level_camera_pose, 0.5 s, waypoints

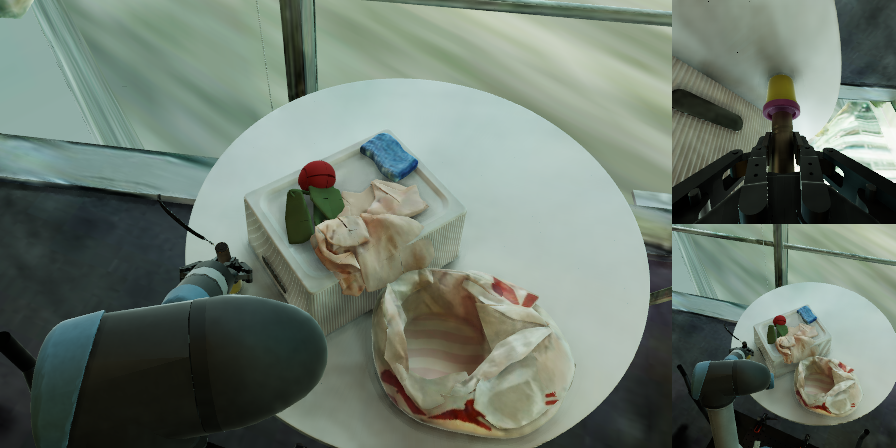R -212 934 589, 1 68 74, -100 0 2, 24. Camera 1034, 0 81 59, 100 0 0
R447734397501568574400500502024

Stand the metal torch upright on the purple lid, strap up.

R447728392501567574400500502055
